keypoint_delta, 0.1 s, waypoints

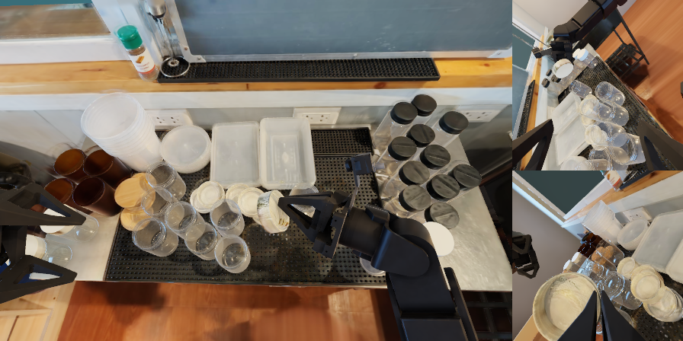R 31 377 133, -88 19 43, 43 71 56, 4. L -251 319 56, 91 41 -8, -35 64 -68, 85. Camera 576, -4 89 45, 100 4 0

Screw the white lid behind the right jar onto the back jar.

R456511470498446496486443492 L531514482534459505495458530
